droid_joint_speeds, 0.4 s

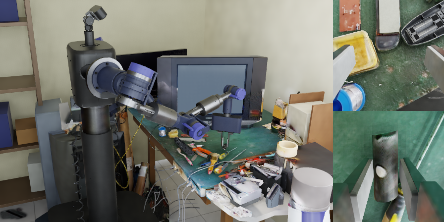R joints 151 -96 -79 -43 -10 103 -35, 612 -151 42, 0 0 -100, 75 -66 0, 24. L joints 69 94 -35 -111 12 104 -39, 383 92 87, 53 -18 -83, -46 -88 -10, 62. Camera -344 -1654 876, 35 87 -34, 93 -38 0

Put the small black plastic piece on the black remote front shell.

[0.00, 0.02, -0.06, 0.00, 0.06, 0.01, 0.03, 0.77, 0.00, 0.00, 0.00, 0.00, 0.00, 0.00, 0.00, 0.31]
